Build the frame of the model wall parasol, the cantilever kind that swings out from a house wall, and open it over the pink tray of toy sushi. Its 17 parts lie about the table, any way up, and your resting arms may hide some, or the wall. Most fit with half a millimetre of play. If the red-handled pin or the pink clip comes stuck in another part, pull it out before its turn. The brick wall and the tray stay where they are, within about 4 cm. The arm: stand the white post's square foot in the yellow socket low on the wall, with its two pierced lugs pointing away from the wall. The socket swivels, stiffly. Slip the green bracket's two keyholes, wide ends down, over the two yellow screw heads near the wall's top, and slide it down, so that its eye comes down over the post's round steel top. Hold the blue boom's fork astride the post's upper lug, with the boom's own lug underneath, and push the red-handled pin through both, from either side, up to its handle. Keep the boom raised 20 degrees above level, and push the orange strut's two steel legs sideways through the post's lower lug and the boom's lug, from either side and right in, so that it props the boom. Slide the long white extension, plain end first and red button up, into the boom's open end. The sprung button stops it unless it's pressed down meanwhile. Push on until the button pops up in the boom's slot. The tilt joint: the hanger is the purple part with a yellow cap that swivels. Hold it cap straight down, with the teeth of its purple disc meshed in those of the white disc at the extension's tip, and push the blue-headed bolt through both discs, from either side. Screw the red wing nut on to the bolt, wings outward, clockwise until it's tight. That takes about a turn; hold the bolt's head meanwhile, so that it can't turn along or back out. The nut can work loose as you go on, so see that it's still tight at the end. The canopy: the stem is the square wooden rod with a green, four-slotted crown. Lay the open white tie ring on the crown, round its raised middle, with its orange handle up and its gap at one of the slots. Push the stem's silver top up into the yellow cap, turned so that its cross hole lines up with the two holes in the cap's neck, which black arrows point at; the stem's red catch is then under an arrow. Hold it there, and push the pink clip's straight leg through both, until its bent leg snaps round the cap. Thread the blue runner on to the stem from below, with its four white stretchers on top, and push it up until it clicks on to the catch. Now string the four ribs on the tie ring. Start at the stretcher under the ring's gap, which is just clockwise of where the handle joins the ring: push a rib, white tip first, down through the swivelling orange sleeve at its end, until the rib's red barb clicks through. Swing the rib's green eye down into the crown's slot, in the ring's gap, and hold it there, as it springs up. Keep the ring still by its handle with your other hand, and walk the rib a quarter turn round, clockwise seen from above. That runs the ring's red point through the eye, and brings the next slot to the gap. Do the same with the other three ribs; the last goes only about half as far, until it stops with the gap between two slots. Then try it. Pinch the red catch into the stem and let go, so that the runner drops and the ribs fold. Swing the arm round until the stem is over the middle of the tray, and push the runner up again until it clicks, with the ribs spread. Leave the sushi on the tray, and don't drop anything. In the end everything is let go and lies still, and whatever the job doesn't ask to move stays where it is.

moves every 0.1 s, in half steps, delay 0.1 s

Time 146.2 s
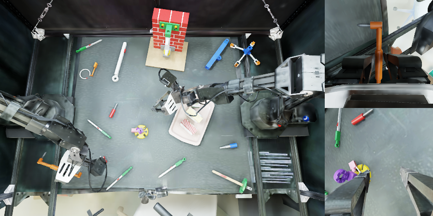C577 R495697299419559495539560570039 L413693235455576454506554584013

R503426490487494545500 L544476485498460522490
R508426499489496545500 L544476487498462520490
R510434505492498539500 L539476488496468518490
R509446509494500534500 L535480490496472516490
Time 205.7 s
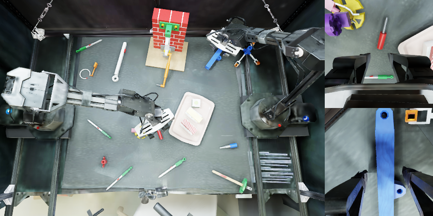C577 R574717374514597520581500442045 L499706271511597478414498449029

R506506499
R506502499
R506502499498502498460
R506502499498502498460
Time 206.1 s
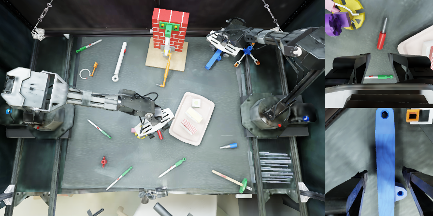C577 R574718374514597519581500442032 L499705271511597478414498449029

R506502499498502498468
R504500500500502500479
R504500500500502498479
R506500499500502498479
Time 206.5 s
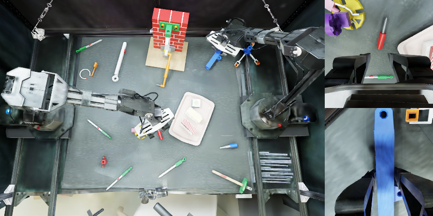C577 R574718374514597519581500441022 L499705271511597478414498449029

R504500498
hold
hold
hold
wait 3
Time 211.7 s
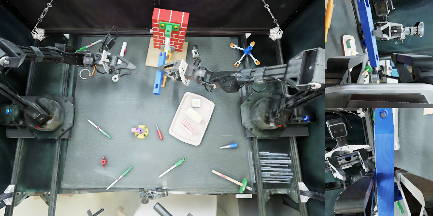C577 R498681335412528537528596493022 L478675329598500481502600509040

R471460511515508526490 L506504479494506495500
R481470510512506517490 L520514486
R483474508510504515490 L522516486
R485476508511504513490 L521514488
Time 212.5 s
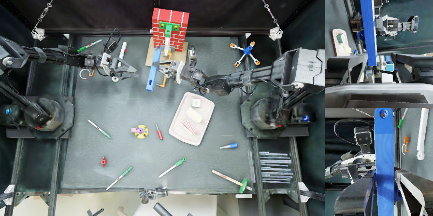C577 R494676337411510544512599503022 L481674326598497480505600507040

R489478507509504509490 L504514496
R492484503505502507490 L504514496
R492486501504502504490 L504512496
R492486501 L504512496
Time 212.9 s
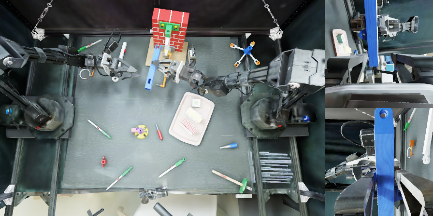C577 R494675338411506546509599504022 L481674326598497480505600507040

R492488501 L504512496
R492486501 L504512496
R492486503506500505490 L504512496
R492486501506500505490 L504512496
R492486501 L504512496
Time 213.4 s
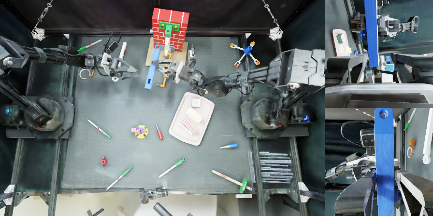C577 R493675337411506545509599505022 L481674326598497480505600507040

R494486503 L506512497
R494488503 L504512496
R494486503 L504510496
R494488503 L504508496
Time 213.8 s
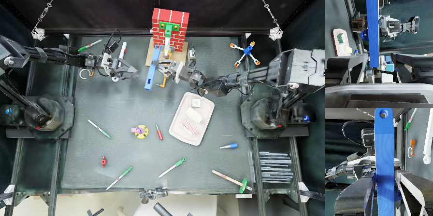C577 R493675337411506545509599505022 L481675326598497480504600506040

R494488503 L502508496
R494486503 L503506494
R494488501 L502506496
R494486503 L502506496
R494488503 L503506494
R494486503 L502506496
R492488501 L502508496
R494488503 L502506496
R494488503 L502506496
R492486501 L503508494
R494488503 L502506496
R494486503 L502506498
R494488503 L509508495
R494488503 L515510494
R494486503 L519512494
R494486501 L519512492
R494486503 L519512494
R494486503 L519510494
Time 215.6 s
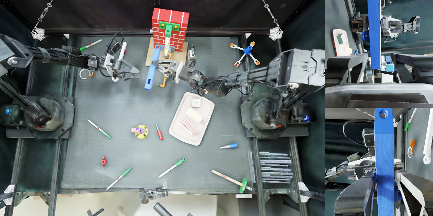C577 R493675337411506545509599505022 L484675326598497479504600506040

R494486503 L519512494498502500500
R494486501 L519510492
R494486503 L519512494
R494486503 L519510492
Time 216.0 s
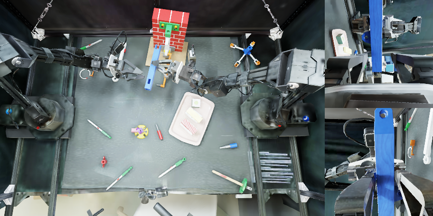C577 R493675337411506545509599505022 L487676325598497479505600506040

R494488503 L519512492
R494486503 L519510494
R494486503 L519510492
R496488504 L519508494
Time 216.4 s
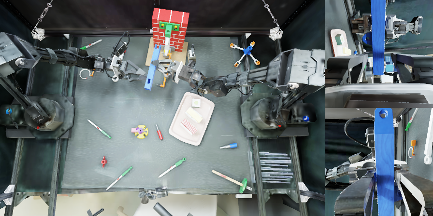C577 R493674338411505546508600506022 L490676325598496479505600505040

R496496502 L517508492
R498496502 L517510492
R496496500 L519510492
R496496500 L519506492
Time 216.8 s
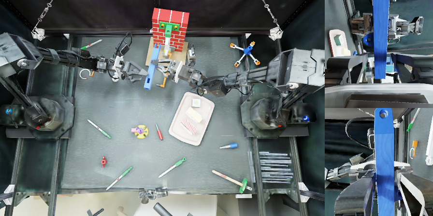C577 R493674338411504546508600506022 L492676324598496479505600505040

R498496500 L513506493
R496496500 L506504497
R498496500 L504506496500502500460
R498496500 L504508496500502500460
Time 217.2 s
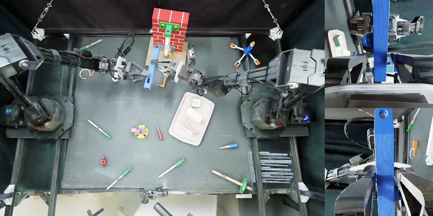C577 R493674338411504546508600506022 L493676324598496479505600506027

R498496500 L503508494500502502473
R498494498 L502510496500500502479
R498494498 L502510498500500502479
R498494498 L502510496500500502479
R498494498 L502510496
R498494498 L502510496
R498494498 L502510496
R496494500 L502510496
R496496498 L503510494
R498494500 L502510496
R498494500 L502510496
R496496498 L502508496
R498496500 L502506496
R498492500 L502506496
R496494498 L502508496
R496494498 L502508496
R498494500 L500508496
R496494498 L502508496
R498492500 L502508496
R498492500500500500516 L502506496
R496492498500500502517 L500508496
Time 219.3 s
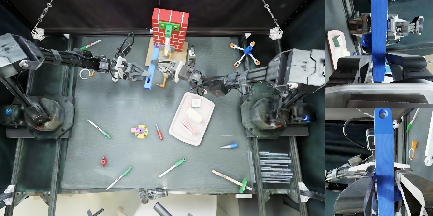C577 R493675338411505546509599506023 L494676324598496479505600506022

R496492498500498502514 L501506494
R498492498 L500498496
R498494500
R500492502
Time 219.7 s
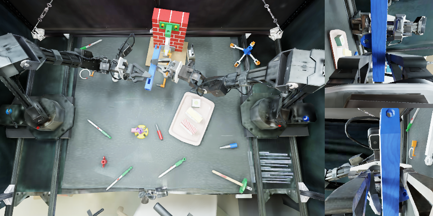C577 R492674338411505545509599506037 L494678323598497479504600506022

R500492502
R500492502
R500492500
R500494500
R500496502
R500494502
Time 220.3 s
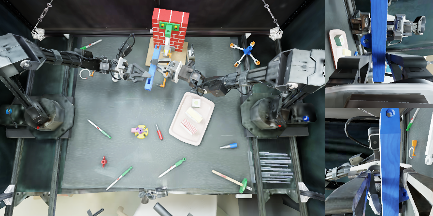C577 R492674338411505545508599506037 L494677323598497478504600505022

R500494500
R500492502
R500496502
R502494502
R500494502
R500494500
R500492502
R500494502
R500492502
R500492500
R500492502
R502494502
R502494502
R500494500
R500492502
R500494502
R500496500
R500494502
R500494502
R500494502
R517494492
R532494483
R552494469
R564498463
R568498463
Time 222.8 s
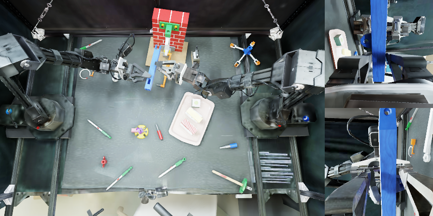C577 R499674334411504545508599506037 L494677323598497478504600506022

R568496465
R548512485503498490500 L485504506501498506490
R532530505508498483500 L472508515503498510490
R527548525511498471500 L476510518502496514490
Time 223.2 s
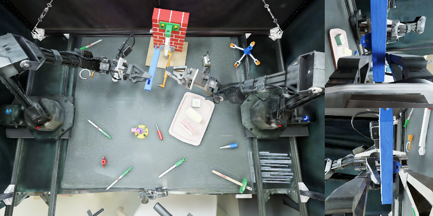C577 R507674330410506544511599508037 L493678323597500477502600507022

R532562536514498465500 L486512523502492516490
R538570540514496461500 L507508511501494510490
R542574541514496459500 L524504501499496506490
R533558528507498471500 L522498500
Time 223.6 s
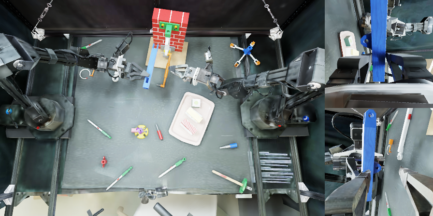C577 R512683336412520543530594518037 L493680326598506481495599509022

R536562524505496468500 L514498498
R540568522508494465500 L506502501
R538560524507498471500 L504502504
R534558524505498472500 L502504502
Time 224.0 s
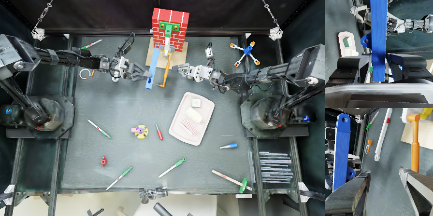C577 R517692341415531542544587524037 L494679325598506481495599509022

R528556517503496474500 L502504502
R530556519503496474500 L502502504
R524542517502498480500
R507532513501498488500 L502502504
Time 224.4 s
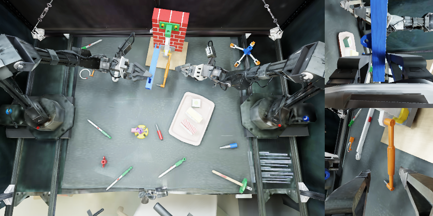C577 R521699343418541541554580528037 L494679325598506481495599509022

R493526509501500494500
R487520509 L504502502
R487516509500500496500 L502504502
R485514504
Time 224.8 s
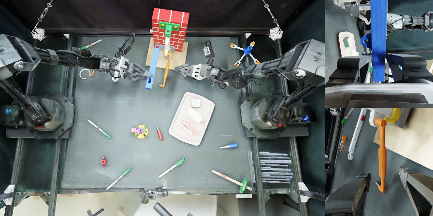C577 R520702345419543540556578529037 L494679325598506481495599509022

R486514502
R488516503
R492514503
R496510502
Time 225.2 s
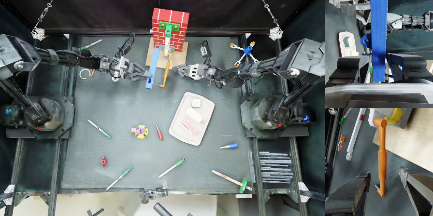C577 R517704345419544540556577529037 L494680325598507481495600509022

R496504502
hold
R500506498
R500506498
R502506498
R502506500
R502506498
R502506500
R500506500
R500506500
R502506500
R500504498
R500504498
R500504498
R500504500
R500504500
R502504500
R500504498
R502506498
hold
R500504500
R502504500
R500504498
R502506500
R496508502
R490508501
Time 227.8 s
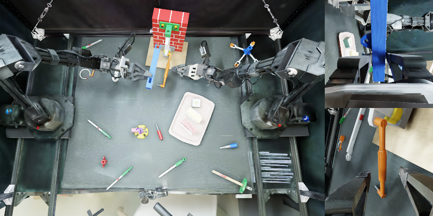C577 R517704346419543540556577529037 L494680325598507481495600508022

R488508501502500502500
R486512501
R486512502
R486510502500502502500
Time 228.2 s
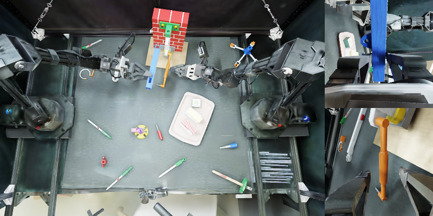C577 R514705346419542540555578530037 L494680325598507481495600508022

R488512503500502502500
R488512501502502502500
R486512502
R485510504
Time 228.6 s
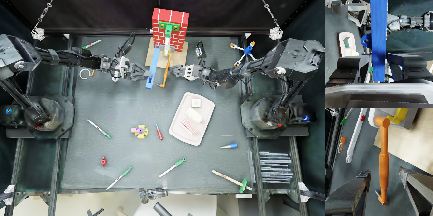C577 R512706346419541541554578530037 L494680325598507481495600508022

R487514505
R489512505
R489512507
R487510507
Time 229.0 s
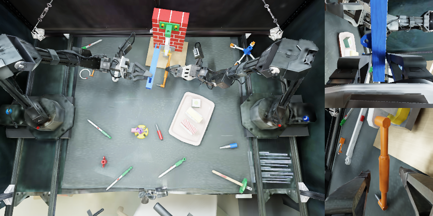C577 R510708347419540542554578530037 L494680325598507481495600508022

R489508505
R494508503
R498506500
R500504500498500500462
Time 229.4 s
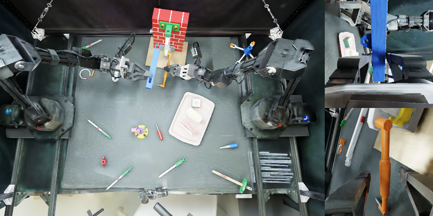C577 R508709348418540542554579530037 L494680325598507481495600508022

R500506498498500500463
R502506500498500500476
R502504500498500500486
R502504500498502500486
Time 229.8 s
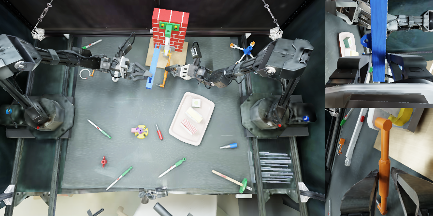C577 R508709348418540541554578531014 L494680325598507481495600508022

R500504500498502500486
hold
hold
hold
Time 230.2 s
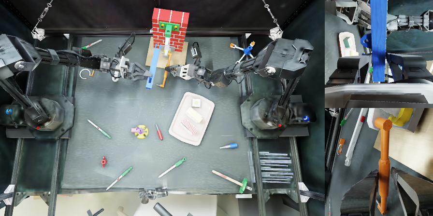C577 R508709348418540541554579530014 L494680325598507481495600508022

hold
R502504500
R502504498
R502504498
hold
R502504498
R502504498
R502504500
R502504498
R502504500
hold
R502504498
R502504500
R502504500
R502504498
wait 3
R502504498
hold
R500496500496498500490
R502492502492498499490
R504488504490498499490
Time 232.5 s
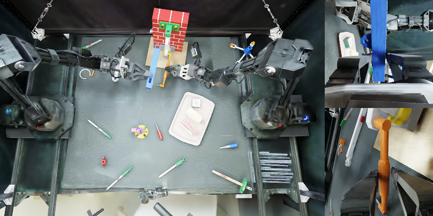C577 R508709348418541540554579528014 L494680325598507481495600508021

R503482506490498499490
R502480504486498499490
R502480504482496498490
R501480506482498500490
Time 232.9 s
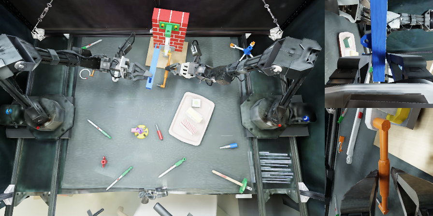C577 R509707347418546534555581521014 L494680325598507481495600508021

R502482504484498502490
R500482502483500504490
R500480504483500504490
R499478506483500504490
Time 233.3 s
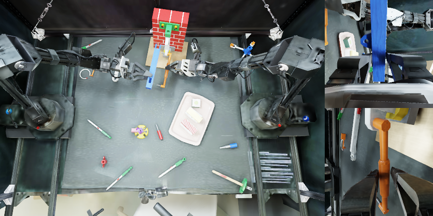C577 R509705347417549528553584511014 L494680325598507481495600508021

R501478506483500504490
R499478506483500506490
R499478506483500506490
R501478506483500506490
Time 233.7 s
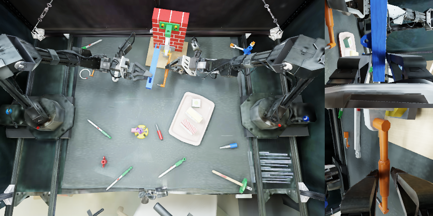C577 R509703346416550522551586500014 L494680325598507481495600508021

R499478506483498506490
R499476508483498504490
R499476506485498504490
R501476508485500504490
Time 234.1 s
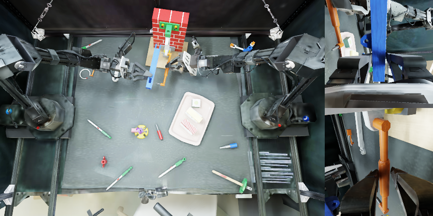C577 R508701346415550515549586489014 L494680325598507481495600508021

R501476508485500506490
R499476508485500506490
R501476508485500506490
R501482508483498504490
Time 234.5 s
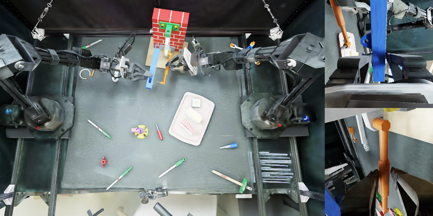C577 R508699346414550510547586479014 L494680325598507481495600508021

R501490506481498504490
R503488508481500504490
R501488508481500504490
R503488510481500504490
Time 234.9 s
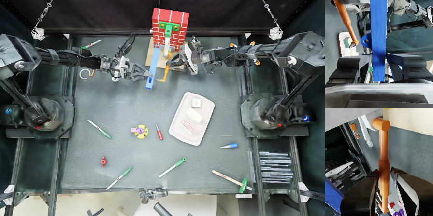C577 R509697346412548503545583468014 L494680325598507481495600508022

R503488510481500504490
R503488512481500504490
R503488510483500504490
R503488512481500504490
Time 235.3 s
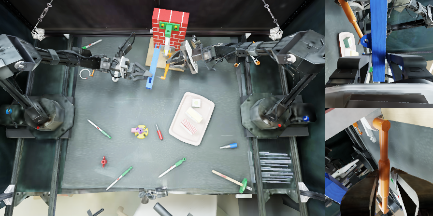C577 R509695347411546497543580458014 L494680325598507481495600508022

R503488512481500504490
R501492510490500503490
R501496508
R498498502
